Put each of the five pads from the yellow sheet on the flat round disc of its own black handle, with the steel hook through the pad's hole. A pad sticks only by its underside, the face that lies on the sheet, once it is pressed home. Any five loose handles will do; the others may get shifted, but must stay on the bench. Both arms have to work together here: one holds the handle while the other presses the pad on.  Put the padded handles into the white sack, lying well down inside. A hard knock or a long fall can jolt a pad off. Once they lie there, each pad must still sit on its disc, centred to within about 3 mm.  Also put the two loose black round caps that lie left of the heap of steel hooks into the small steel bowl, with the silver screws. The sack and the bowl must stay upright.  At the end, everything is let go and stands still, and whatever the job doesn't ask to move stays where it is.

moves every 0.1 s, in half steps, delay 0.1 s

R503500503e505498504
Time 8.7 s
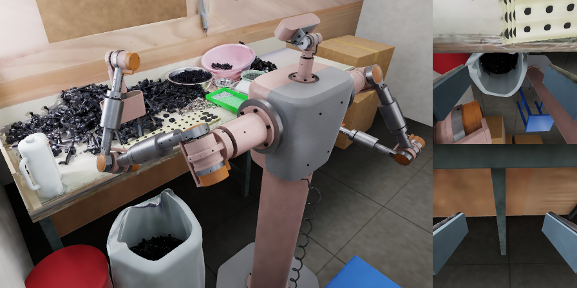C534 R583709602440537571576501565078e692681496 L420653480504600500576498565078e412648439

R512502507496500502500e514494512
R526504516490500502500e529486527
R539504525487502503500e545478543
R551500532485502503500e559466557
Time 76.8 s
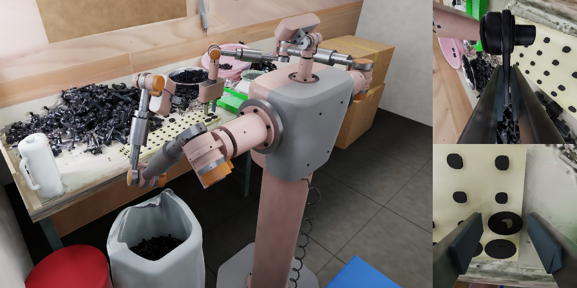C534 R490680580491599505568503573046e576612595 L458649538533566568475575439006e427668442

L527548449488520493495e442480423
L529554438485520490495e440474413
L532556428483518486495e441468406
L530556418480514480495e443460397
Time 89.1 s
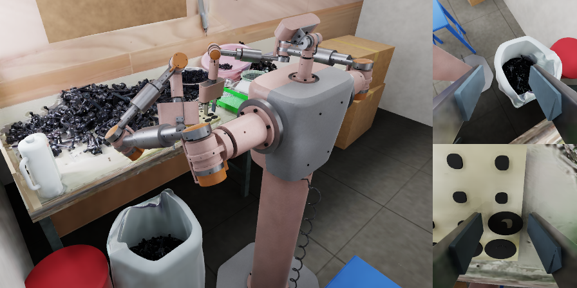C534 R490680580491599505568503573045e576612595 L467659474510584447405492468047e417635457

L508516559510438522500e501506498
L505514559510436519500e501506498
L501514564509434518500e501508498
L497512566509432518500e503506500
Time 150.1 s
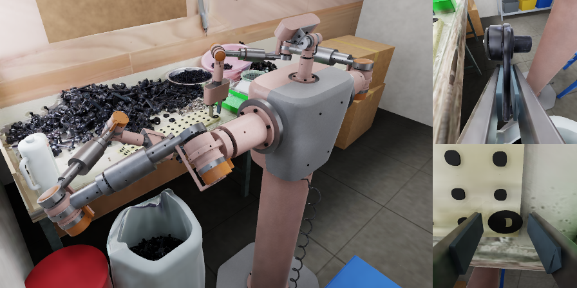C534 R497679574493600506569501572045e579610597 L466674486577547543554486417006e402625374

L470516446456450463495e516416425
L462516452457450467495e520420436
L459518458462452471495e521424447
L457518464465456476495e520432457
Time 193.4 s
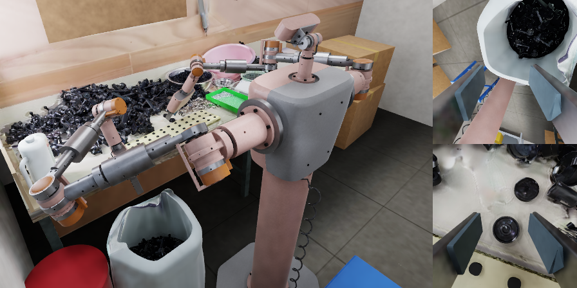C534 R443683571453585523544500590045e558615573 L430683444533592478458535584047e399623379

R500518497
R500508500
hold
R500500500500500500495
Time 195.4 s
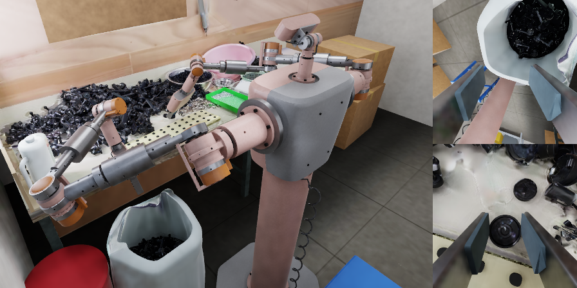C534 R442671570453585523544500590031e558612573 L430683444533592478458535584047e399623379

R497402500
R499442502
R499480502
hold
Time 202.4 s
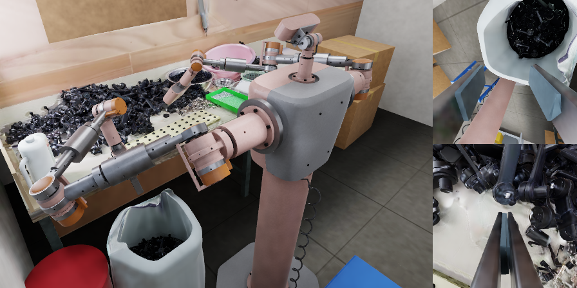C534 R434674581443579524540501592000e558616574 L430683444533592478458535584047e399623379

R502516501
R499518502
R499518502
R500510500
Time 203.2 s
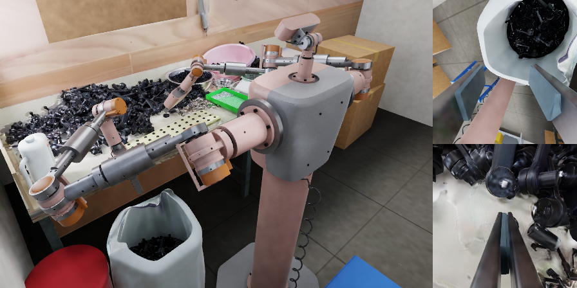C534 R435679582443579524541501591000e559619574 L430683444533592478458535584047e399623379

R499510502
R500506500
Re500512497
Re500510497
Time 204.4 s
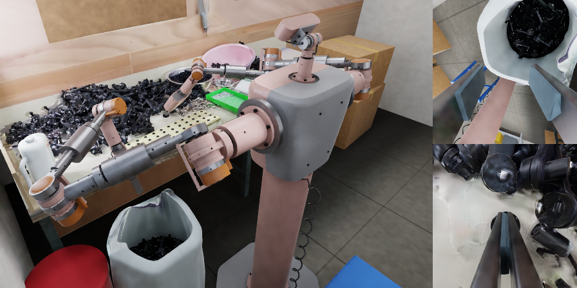C534 R434682583442578525540501591000e559622573 L430683444533592478458535584047e399623379

R500500500
R500500500
hold
R503500500
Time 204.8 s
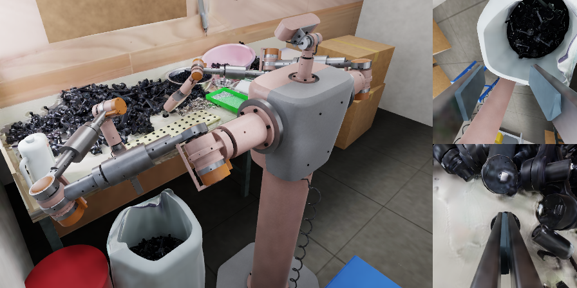C534 R434682583443578525541501591000e559622573 L430683444533592478458535584047e399623379

hold
hold
hold
hold
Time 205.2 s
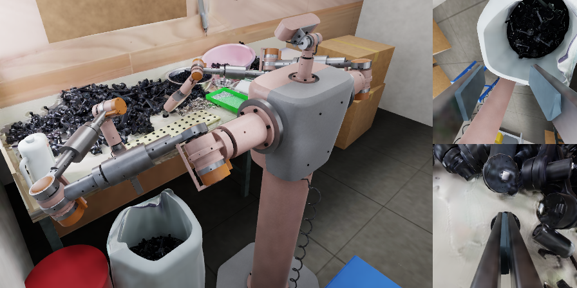C534 R434682582443578525540501591000e559622573 L430683444533592478458535584047e399623379

R502502501
R500504500
R502502488
R504502480
R507502477
R507502477
R507502477
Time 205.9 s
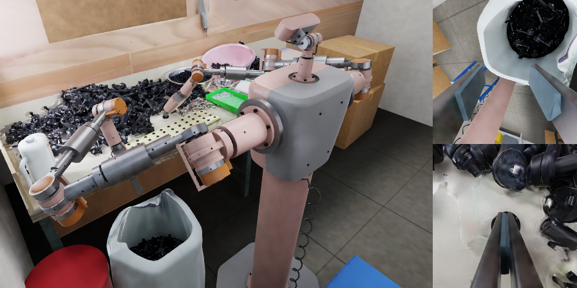C534 R435682578442578525540500591000e559622573 L430683444533592478458535584047e399623379

R505502475
R504490485
R504478495e503500505
R499470502499500502540e502494504
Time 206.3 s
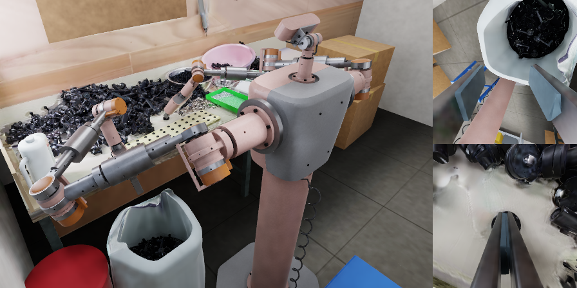C534 R436682575444579525541500591000e559622574 L430683444533592478458535584047e399623379

R493464502500500503540
R496460505502500501527
R496460505
R496476502
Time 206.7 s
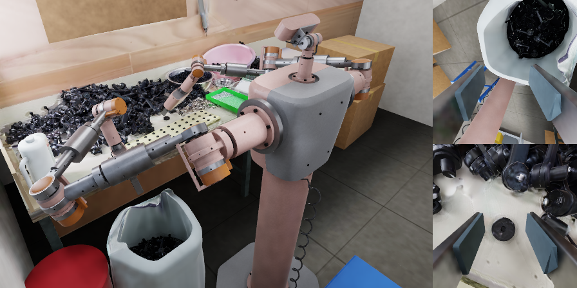C534 R436675576443578525541500591043e559620574 L430683444533592478458535584047e399623379

R497490500
hold
hold
R498520499498494499500
R497540497498488496500
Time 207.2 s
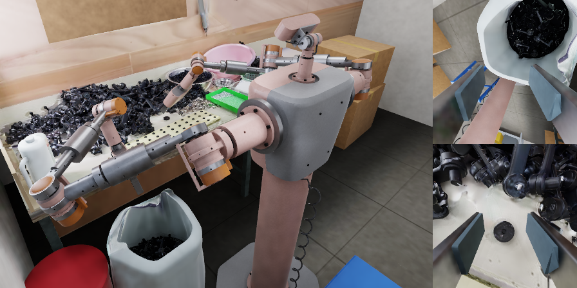C534 R435674576443578524539500592043e559620574 L430683444533592478458535584047e399623379

R498548499497488495500
R500546497497490495500
R500532497497496497500
R500518497
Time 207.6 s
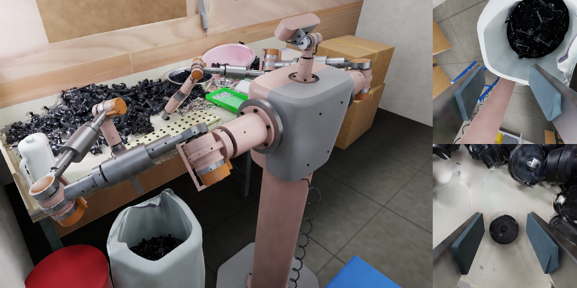C534 R435683576444581519532500595043e559623573 L430683444533592478458535584047e399623379

R500506500
hold
R500502500500500500495
R500500500500500500495
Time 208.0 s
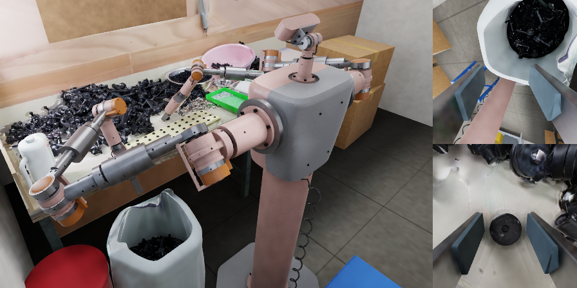C534 R435684576444581519532500595040e559624573 L430683444533592478458535584047e399623379

R500500500500500500494
R500502500500500500494
R500500500500500500494
R498500499500500500494
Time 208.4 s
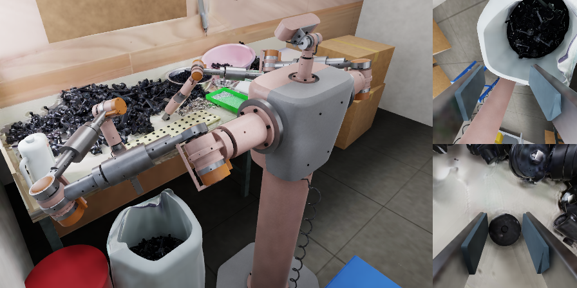C534 R435684576444581519532500595032e559624573 L430683444533592478458535584047e399623379

R498500499500500500494
R500500500500500500495
R500500500500500500495
R500500500500500500507
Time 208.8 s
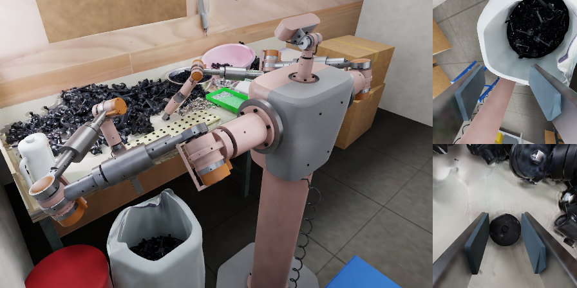C534 R435684576444581519532500595031e558624573 L430683444533592478458535584047e399623379

hold
R500484500
R500468500
R500438500
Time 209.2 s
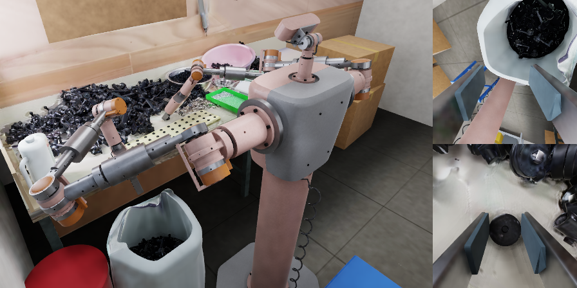C534 R435682576445581519532500595031e558621573 L430683444533592478458535584047e399623379

R499414502
R499402502
R499402502
R499442502
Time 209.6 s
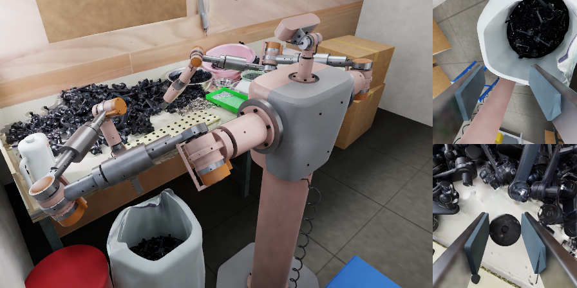C534 R435662575444581518532501595031e558614573 L430683444533592478458535584047e399623379

R499480502
hold
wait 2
R510500522500504500500e508500515
R542498580498518499500e531502547
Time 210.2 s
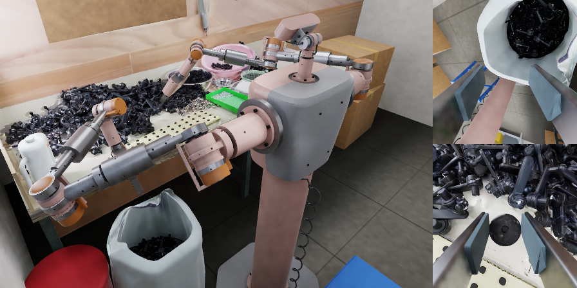C534 R435660576444581518533501595031e560611577 L430683444533592478458535584047e399623379

R587498649497534497500e560502584
R631500702497548495500e592502611
R673500726498556496500e618500620
R705500725500562494500e642498620
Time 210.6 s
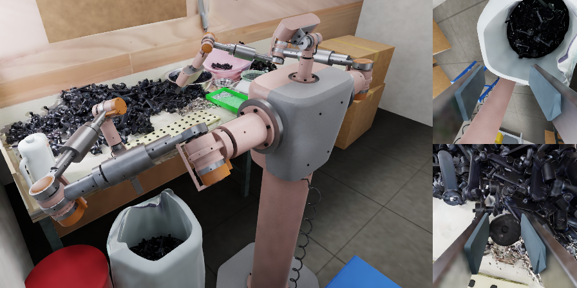C534 R467661619458584535567503574031e580611596 L430683444533592478458535584047e399623379

R719502700501560496500e648496601
R707502661503552497500e642496580
R673502617503542497500e615496552
R610502569503526497500e571498528
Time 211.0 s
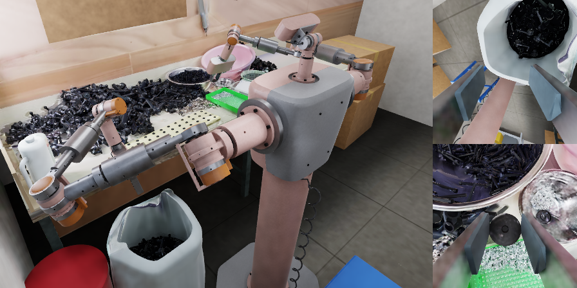C534 R503661648474584548588501547031e600611610 L430683444533592478458535584047e399623379

R542500528501508498500e528498510
R506498505
R500500500
hold
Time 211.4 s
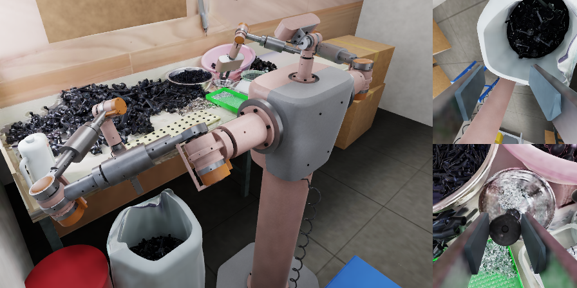C534 R508662652476584549590500544031e607612613 L430683444533592478458535584047e399623379

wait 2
R498520512
R496540523
R498548527
R497548529
R496542523
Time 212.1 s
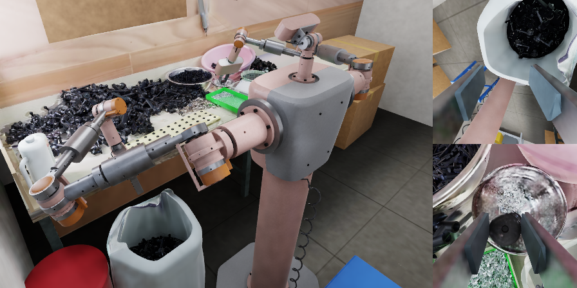C534 R507670656475584549590501544031e607615613 L430683444533592478458535584047e399623379

R497536519
R498530514
R500526513
R499514507500500500514
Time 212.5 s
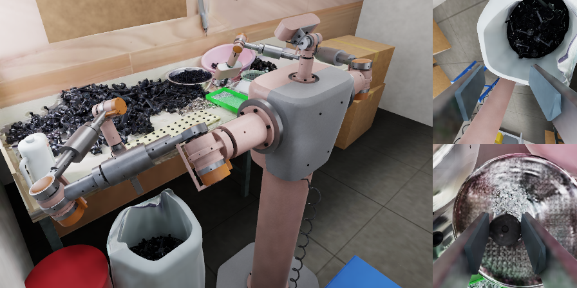C534 R506676660475584549590501544031e606618613 L430683444533592478458535584047e399623379

R500504503500500500509
hold
hold
hold
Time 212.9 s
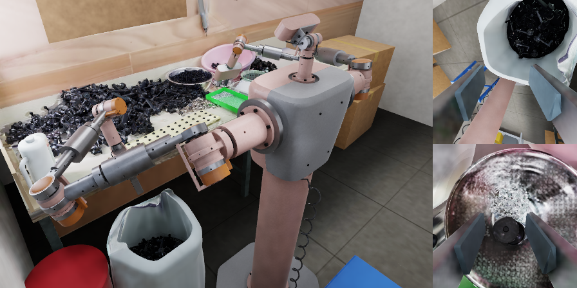C534 R506677660475584549590501544041e606618613 L430683444533592478458535584047e399623379

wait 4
R502468488
R504436477
R502422476
R502422476
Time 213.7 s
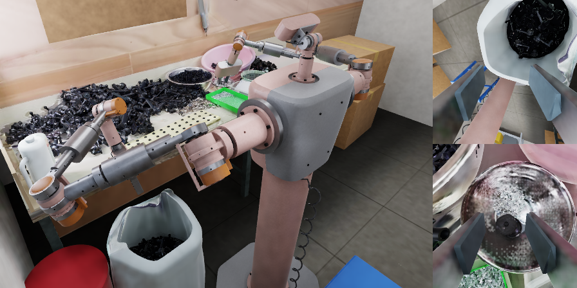C534 R507665656476584549590500544041e606612613 L430683444533592478458535584047e399623379

R502422476
R503422474
R502452486
R500486497
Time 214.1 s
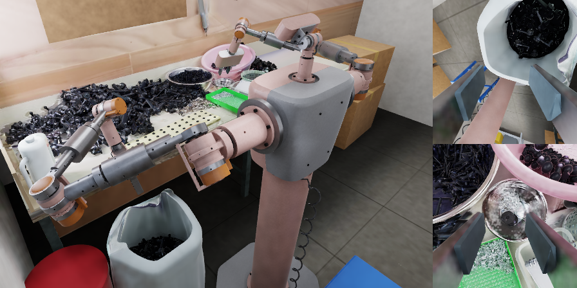C534 R507652652475583549590501545041e606607613 L430683444533592478458535584047e399623379

hold
hold
hold
hold
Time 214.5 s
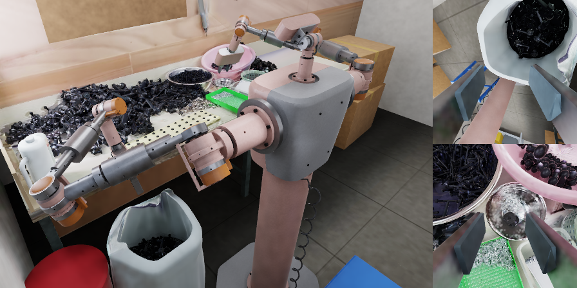C534 R507652652475583549589500545041e606606613 L430683444533592478458535584047e399623379

hold
hold
hold
hold
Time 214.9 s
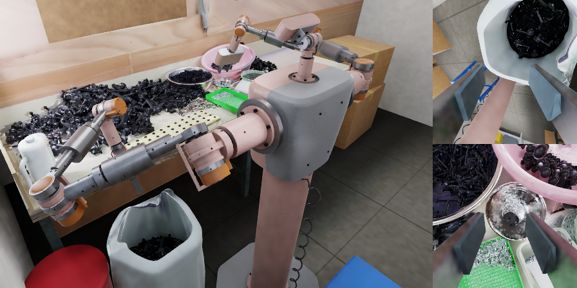C534 R507652652475583549589500545041e606606613 L430683444533592478458535584047e399623379

hold
hold
hold
hold
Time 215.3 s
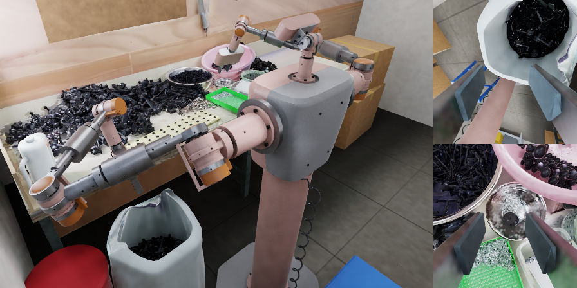C534 R507652652475583549589500545041e606606613 L430683444533592478458535584047e399623379

done
